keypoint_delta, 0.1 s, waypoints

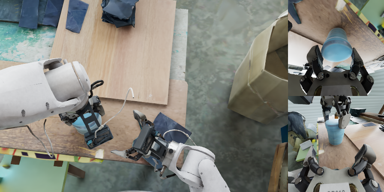R -71 846 198, -90 2 44, 44 1 90, 126. L -172 825 235, 0 100 -1, -88 0 -47, 93. Camera 930, 0 94 34, 100 0 0

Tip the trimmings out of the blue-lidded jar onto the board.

R484505511501497490492496495 L498497501522500514483498494
